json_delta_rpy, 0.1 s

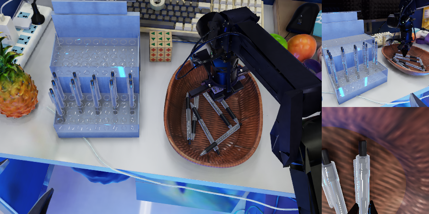R 481 -197 21, 3 -14 -99, 38 -91 14, 9. L 216 185 185, 83 -55 -2, -55 -83 -1, 88. Camera -3 -1 724, 55 -5 -83, -4 -100 4

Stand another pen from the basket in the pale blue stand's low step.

{"right": {"position": {"x": 0.1, "y": 0.3, "z": 8.6}, "grip": 0.00}}
